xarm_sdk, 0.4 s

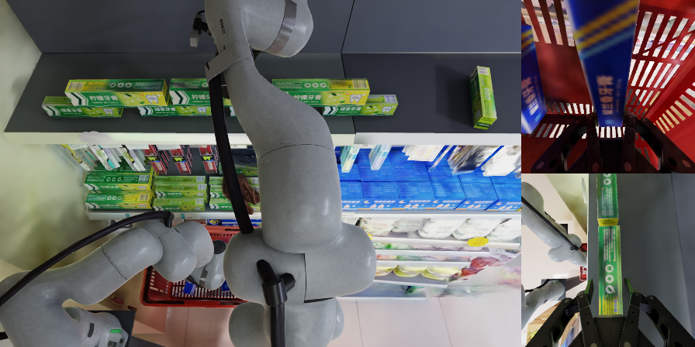R 495 -121 575, -1 46 -89, 100 0 -1, 65. L 262 -69 -415, -16 -3 -99, 14 -99 1, 48. Camera -105 -222 1175, 51 0 -86, 0 -100 0
right.set_servo_cartesian([495.0, -120.9, 574.7, -179.4, -27.4, 89.9])
right.set_gripper_position(631)
left.set_servo_cartesian([262.0, -68.6, -414.7, 179.5, 9.5, 7.9])
left.set_gripper_position(465)

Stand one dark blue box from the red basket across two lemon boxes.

right.set_servo_cartesian([495.0, -133.6, 629.8, -178.2, -27.6, 86.8])
right.set_gripper_position(636)
left.set_servo_cartesian([233.7, -68.5, -324.5, 180.3, 9.4, -3.0])
left.set_gripper_position(76)
